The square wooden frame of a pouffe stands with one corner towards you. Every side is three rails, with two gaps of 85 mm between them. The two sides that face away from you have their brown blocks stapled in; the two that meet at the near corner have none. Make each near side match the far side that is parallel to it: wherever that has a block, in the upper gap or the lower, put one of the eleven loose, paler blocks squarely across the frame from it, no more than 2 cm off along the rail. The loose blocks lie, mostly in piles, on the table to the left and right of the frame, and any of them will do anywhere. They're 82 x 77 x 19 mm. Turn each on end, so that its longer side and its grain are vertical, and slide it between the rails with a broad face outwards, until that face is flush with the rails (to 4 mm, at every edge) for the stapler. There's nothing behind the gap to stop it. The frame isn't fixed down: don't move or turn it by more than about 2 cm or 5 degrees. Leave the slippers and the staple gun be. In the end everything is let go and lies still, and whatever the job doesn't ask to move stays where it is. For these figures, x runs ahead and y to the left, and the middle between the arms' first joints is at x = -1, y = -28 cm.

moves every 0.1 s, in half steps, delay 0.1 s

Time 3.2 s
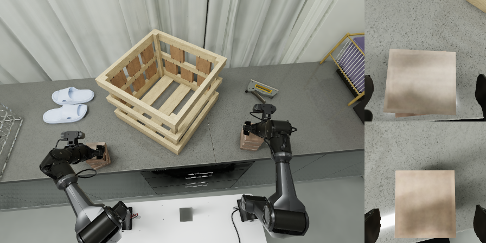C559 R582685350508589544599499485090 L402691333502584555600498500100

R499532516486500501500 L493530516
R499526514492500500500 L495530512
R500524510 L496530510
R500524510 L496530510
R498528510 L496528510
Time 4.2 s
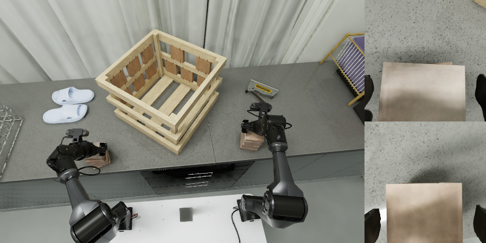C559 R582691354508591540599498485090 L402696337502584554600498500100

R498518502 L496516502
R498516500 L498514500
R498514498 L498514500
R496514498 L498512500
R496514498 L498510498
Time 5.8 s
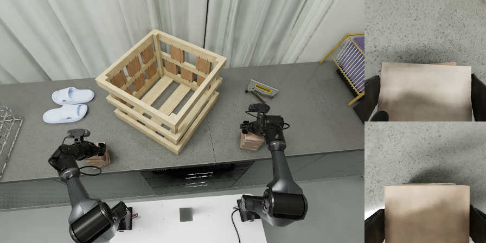C559 R582694354508592538599498486077 L402698337501585552600499500082

L500500500500500500479
R500488500502504504490 L496490500
R500478500504508508490 L494478500
R492466508509526524490 L470470497
R485456515514542541490 L446462496
R471450529517556559490 L422466492
R460448538517564573490 L412472492
R450448550512564581490 L408482492
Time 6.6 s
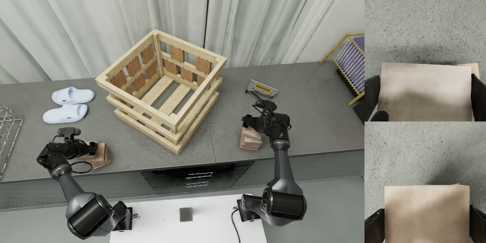C559 R580689357498590544591520463077 L392695336500586551600499501082

R443446555510562587490 L406490494504502502490
R439446557504558588490 L412504494504504502490
R437444561500554590490 L416514494502504500490
R433442563496550592490 L432536495502506498490
R431440561492548596490 L446550496502506496490
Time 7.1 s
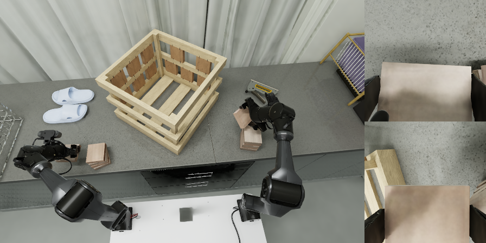C559 R569682369471581552543559431077 L371699334500587549600499501082

R429438561488544598490 L468556499504506496490
R429434561484540597490 L484558501506504498490
R429432563479536599490 L498542502506502500490
R427430561477532599490 L504526502506502500490
R425428557473528601490 L506508502506500500490
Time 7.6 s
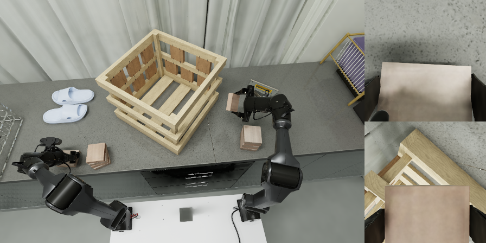C559 R558677382445564554480553417077 L365714334503588548600497499082

R424424553471522601490 L508500502506502500490
R430424543472516593490 L508498502506502498490
R437424531474512585490 L510498502506502498490
R447426516485506565490 L510496502506500498490
R456428506494502550490 L510500500
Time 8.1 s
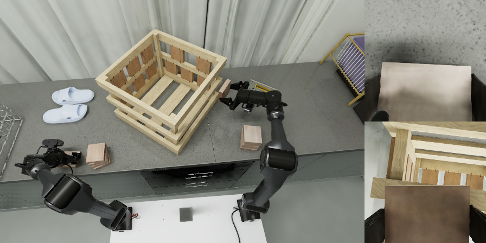C559 R548675396427541554442505418077 L364717334502587549600499498082

R466430494502498534490 L512498499
R473430487507494524490 L512498499
R477432483509492518490 L512498497
R477432481511492517490 L512498497
R477434481511492517490 L512498497
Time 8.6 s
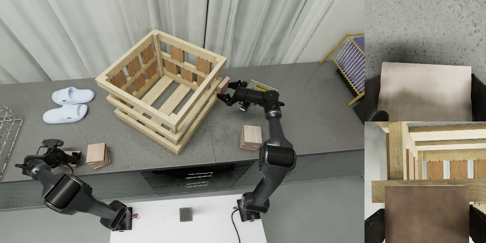C559 R546674398426538555440498420077 L364718334502587550600499499082

R477434479511492517490 L512498497
R479440479509492514490 L512498497
R483452483509494512490 L510498496
R488468489506496508490 L510498498
R494486496 L508498498
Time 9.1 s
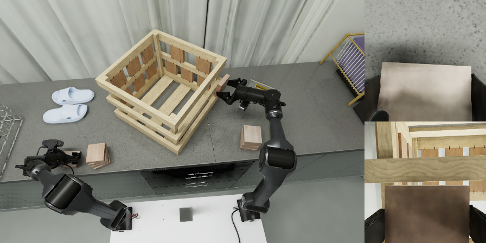C559 R544667396422530554442497418077 L364718334501586551600499499082

L506498498
L506498498
L506498498
L506498498
L504498500
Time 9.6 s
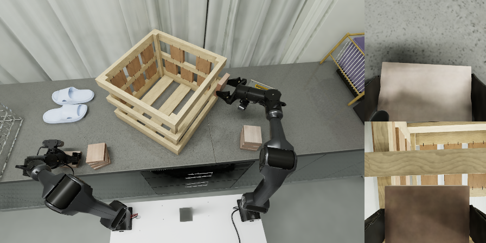C559 R543666396421529554443497418077 L365718334502586551600499499082

hold
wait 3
R494502502500498498490
R486502503502496498490
R480502507502496496490
R475506511502496496490
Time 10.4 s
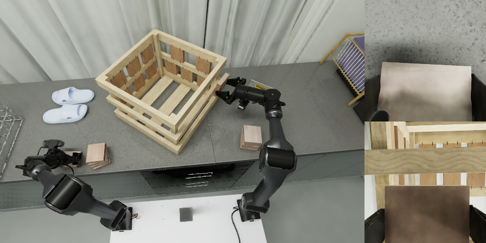C559 R542666395421529554444499417077 L366717334502586551600498499082

R481508513
R487514517
R495516520
R501518518
R503522516
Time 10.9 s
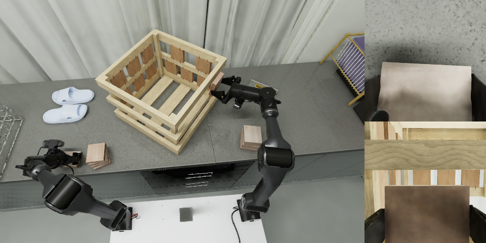C559 R537665396419528551447500415077 L366717334502586551600498499082

R505526514
R505528512
R505530512
R506528510
R506524510
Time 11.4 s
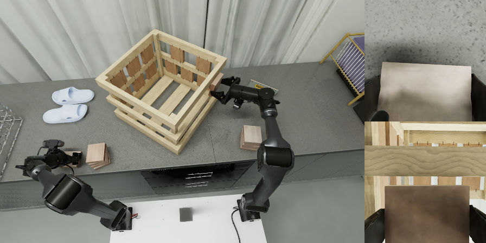C559 R537667396419529552446501416077 L366717334502586551600498499082

R506522510
R506518510
R506518510
R506518510
R506518510
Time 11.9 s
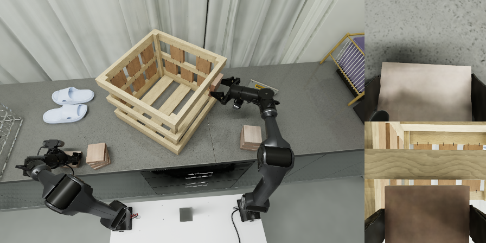C559 R537667396419529552446501416077 L366717334503586551600498499082

R504516508
R502510504
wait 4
R498502502
R494502504
R492502506
R492502508
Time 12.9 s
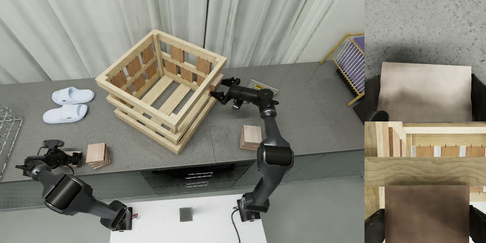C559 R537669398420529553445500417077 L366717334503586551600498499082

R490500508
R490500508
R492502506
R492502506498498494490
R492502506494498490490
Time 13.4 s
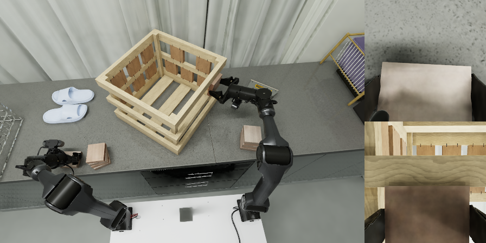C559 R536669399420529553445500417077 L366717334503586551600498499082

R492502506491498486490
R492504506491498484490
R496504502493500488490
R498504500496500492490
hold
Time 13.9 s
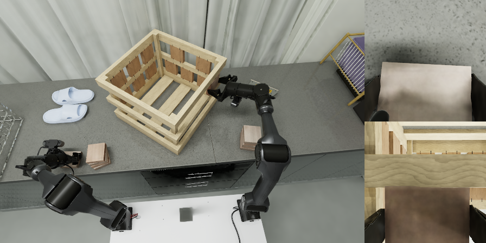C559 R534669400422537551445500417077 L366717334503586551600498499082

hold
hold
R500502498498498496514 L498500500500500500519
R500502498498498496514 L498500500500500500519
R500502498500498498510 L500500500500500500514
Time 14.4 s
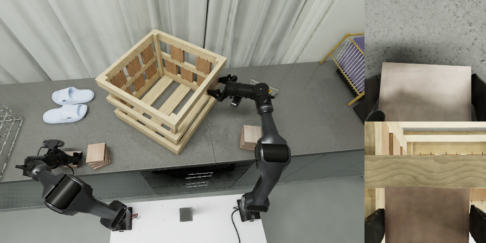C559 R534670400423538551445500416085 L366717334503586551600498498092

R500494500
R500492500
R500492500
R500494500
R514492491 L500494500
R529492481 L500486500
R544496468511498484500 L500474500500500500491
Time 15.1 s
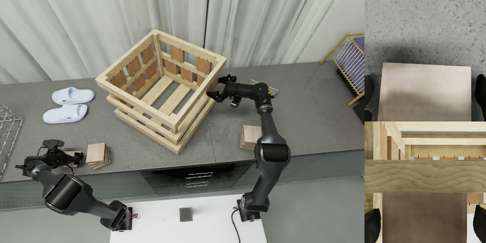C559 R535670399422539550446501416090 L366717334503586551600498499099

R550500458521496469500 L500464500500500500491
R557508445535488446500 L502452500502500504495
R563520437541482428500 L502442500504498508500
R569530431542476418500 L510430498505496512500
R573536429542472414500 L516422499507494516500
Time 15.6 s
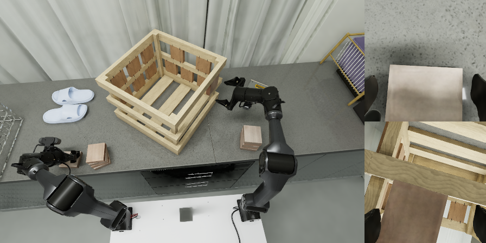C559 R544670389431550552459532415090 L366710334502586551600498499091

R575540427538468412500 L534418498505492514500
R577544429536468410500 L548418500505492512500
R579546432530464409500 L564430499504490508500
R581548434526462409500 L574440497502490506500
R583548436522458409500 L582458496500490502500
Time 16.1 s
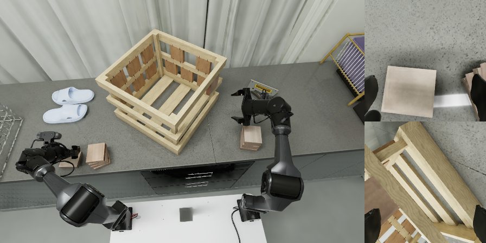C559 R557675372452570553511564424090 L375694333492585553600506504091

R585550436518454409500 L584472494496490498500
R585550438512450408500 L582488494494492496500
R585552440508448406500 L580498494494492494500
R583552444502444406500 L568510495492492494500
R578552448498440408500 L556518497490492494500
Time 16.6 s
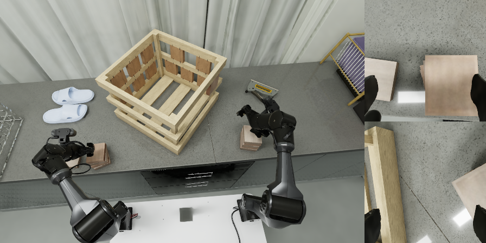C559 R569681356478584550570549449090 L394688331493587550600503508091

R568546461494442416500 L534524500488492493500
R559542473489444425500 L520528501488494493500
R548536490491458442500 L506526504490494498500
R540530500492468456500 L498524506492496500500
R534524508495482470500 L492520506494496500500
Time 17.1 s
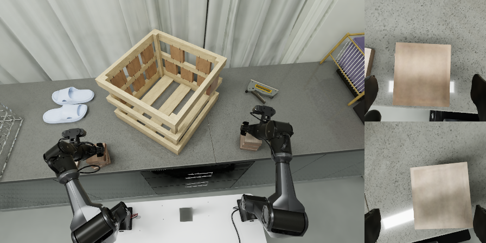C559 R577686347498590544598511482090 L403691330496590543599498512091

R530518511497492478500 L488518507
R527516513499498484500 L488516507
R527516513499500486500 L488514507
R527516513499500486500 L488514507
R527516513499502486500 L488514507
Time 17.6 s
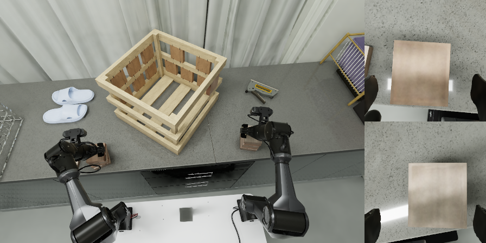C559 R577687346500590543599506489090 L403692330497591542599497513091

R523512513499502488500 L490510508
R517510513498502492500 L492506506
R510508508 L494502504
R504504504
hold
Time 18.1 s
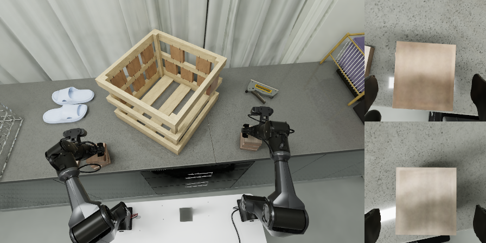C559 R581689348505590543599500489090 L402693330496591541599498514091

hold
hold
R500512510494500500500 L500510508492502500500
R501524518486500499500 L497522516484502497500
R501530520488500499500 L497530520486500497500
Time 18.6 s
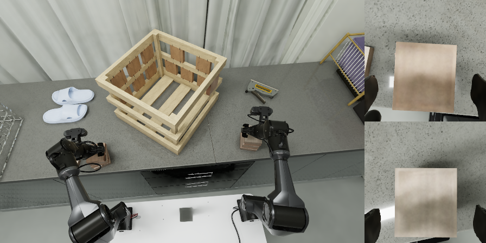C559 R581691349505592539599499488090 L402696332497593538599498513091

R501524518492502500500 L497526516492500500500
R501518514 L497520512
R502516510 L500518508
R502512506 L500516504498500500500
R502512504 L500514504
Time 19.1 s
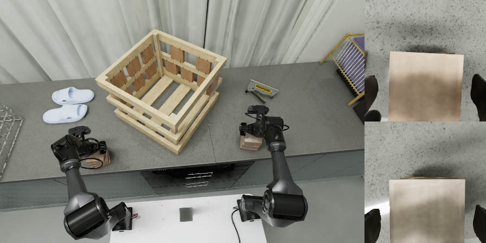C559 R581696352506593536599499488090 L401701335497594534599498513091

R502512504 L500512504
R502514504 L500514504
R500514502 L500514502
R500508500 L500508500
hold
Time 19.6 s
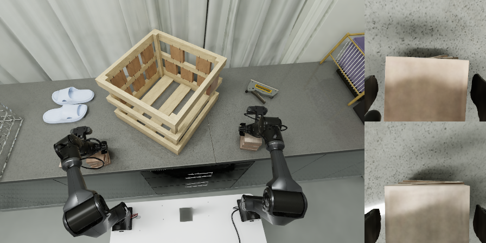C559 R581699354506593536599499488090 L401704336498594534599498513091

hold
R500498496 L502498498
R500498496 L502498498
R500498496 L502498498
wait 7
R500498498500500500470 L500498498500500500470
R500498498500500500470 L500498498500500500470
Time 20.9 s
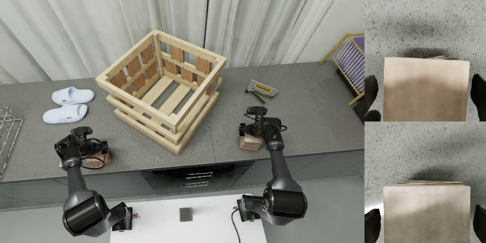C559 R581699354506593536599499488077 L401704336497594534599498513077

R500500500500500500484 L500500498500500500484
R500500500500498500484 L500498498500500500484
R500498500500500500484 L500498498500500500484
R498488502502504502490 L500488500502494496490
R498476502504508506490 L500476502504488494490
R490464506511524523490 L506464508515468481490
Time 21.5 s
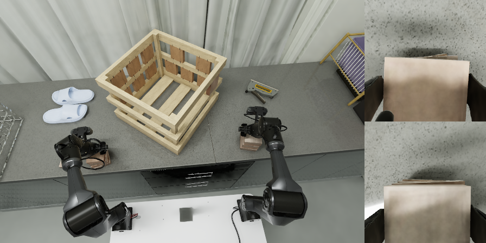C559 R581699353506593535599499487077 L402704335498594533599498514077

R479454511518540539490 L511452517525448469490
R459448518523556561490 L525444527532430449490
R445442524523562575490 L534436538537422438490
R431440529518564583490 L542434544537420428490
R424436535516562587490 L546432548536422422490
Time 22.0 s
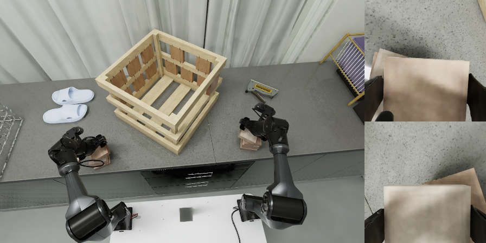C559 R575692354490589544585531458077 L406695338506588547582469549077

R418438536510556591490 L550432552530426413490
R416436538506554594490 L552434554526430407490
R414434542500550596490 L553436556522436403490
R414432542494546598490 L555436557519440399490
R412436542485542599490 L555434557515446395490
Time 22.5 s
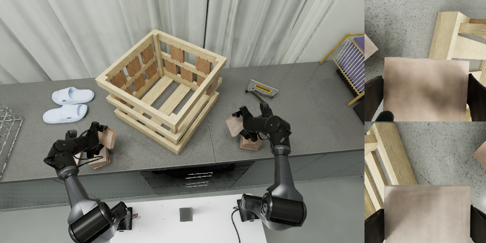C559 R559683359461575554533566432077 L416685347522572566520430569077

R410438544479538601490 L555432557511450392490
R408442544471532601490 L555432559505456388490
R408442542465530603490 L557434559499462384490
R410444538459526602490 L557438559493468380490
R414442538455522602490 L557440559490472377490
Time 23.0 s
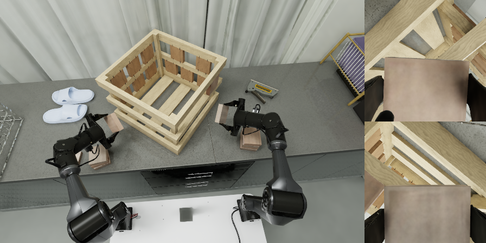C559 R542674365436553555474552419077 L426675356538550578449441563077

R424450533456518594490 L550446552487478387490
R435454527456514584490 L544450546487482395490
R451460520467510567490 L532456536490488419490
R463464514476504551490 L525462527495494438490
R474470507488500536490 L519468517500498460490
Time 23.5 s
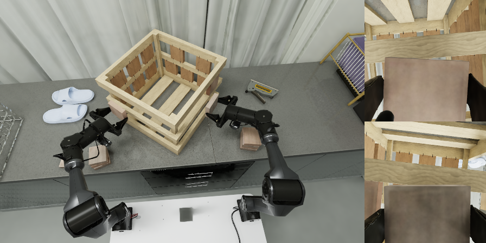C559 R530670371423535553446509416077 L433670364549532581417489555077

R482472503495498526490 L514472511503500472490
R486472501499498520490 L512472507505502478490
R486472499499498518490 L510472504505502480490
R488472499499498518490 L510472504505504480490
R488472499499498518490 L512472505507504480490
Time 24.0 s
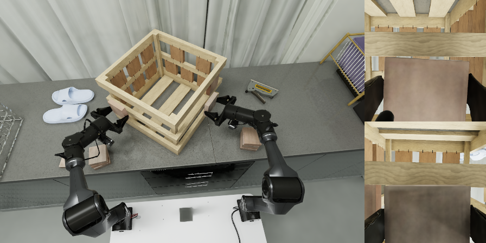C559 R529670372422532553444503417077 L434670366550530581415496553077

R488474497499498516490 L510474502507504484490
R490480496499496512490 L508478502507502488490
R492486496500496508490 L504486500504502494490
R496490498 L502492500
R498494500 L502496500
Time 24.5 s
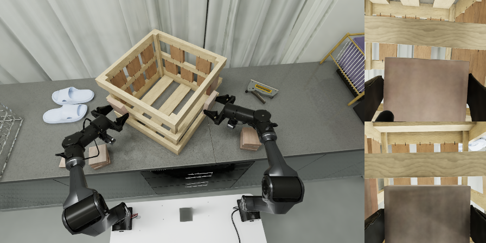C559 R528667372419527552445498416077 L435667366553525581416502554077

R500496500
hold
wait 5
R494500506 L506504502
R490502510 L510508506
R485502515502502498490 L516510511
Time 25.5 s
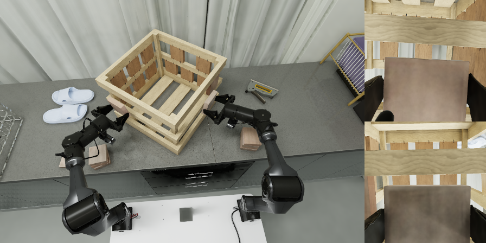C559 R527666372419527552446498416077 L436666366553524581416501555077

R483502519 L517514515
R485502521504504496490 L513514515
R489500520 L509512512
R493502516 L506512510
R497502512 L504512508
